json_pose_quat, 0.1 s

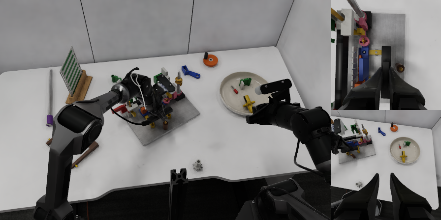R 196 -270 299, 68 15 -71, 20 -98 -2, 19. L 363 -6 80, 15 -30 -94, -88 -47 1, 10. Camera -291 43 1039, 57 -6 -82, -10 -99 0
{"right": {"position": [0.196, -0.270, 0.299], "rotation": [0.047, -0.921, -0.091, -0.376], "gripper": 0.019}, "left": {"position": [0.363, -0.006, 0.080], "rotation": [0.089, 0.845, -0.507, 0.142], "gripper": 0.010}}

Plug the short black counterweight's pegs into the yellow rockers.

{"right": {"rotation": [0.047, -0.921, -0.090, -0.375]}, "left": {"position": [0.363, -0.007, 0.080], "gripper": 0.000}}
